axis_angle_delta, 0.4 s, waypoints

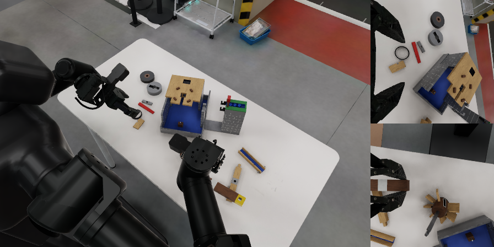R 338 -285 69, 6 9 -99, 99 14 7, 30. L 396 118 104, 55 -15 -82, -25 -97 0, 95. Camera 17 -490 976, 42 37 -83, 65 -76 -1

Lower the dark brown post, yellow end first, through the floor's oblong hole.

right position: -4.4 2.7 8.1; rotation: 0.79 -0.39 -0.47 19.7; gripper: 0.0
left position: 0.0 0.0 0.0
